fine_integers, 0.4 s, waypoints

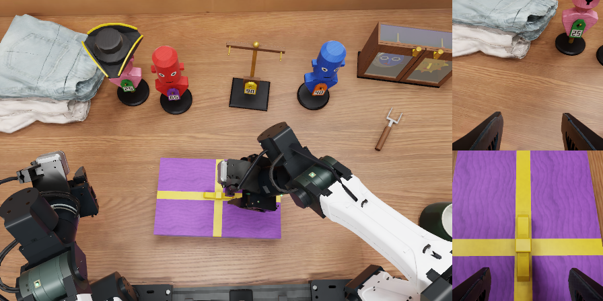R 218 11 128, 6 65 -76, 100 -7 2, 53. L 234 320 204, 81 15 -57, 19 -98 1, 42. Camera 34 33 899, 33 -1 -94, -2 -100 0
21770,1104,12808,-18770,-17687,-7153,5347,23418,31991,20410,-26945,-2627,-14205,4184

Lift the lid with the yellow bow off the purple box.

21239,1179,12265,-18732,-17641,-6859,5446,23407,31986,20394,-26947,-2628,-14203,4208
